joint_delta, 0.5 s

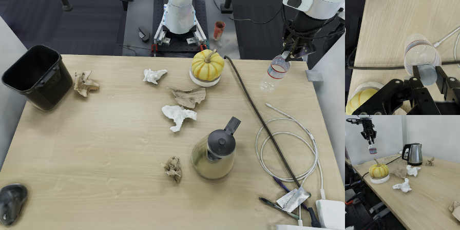R joints 7 0 31 -120 -1 122 112, 435 332 217, 1 2 -100, 97 25 1, 27. Camera 928 -44 766, -45 1 -89, 0 100 1

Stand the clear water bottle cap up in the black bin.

R456330387452552385316473
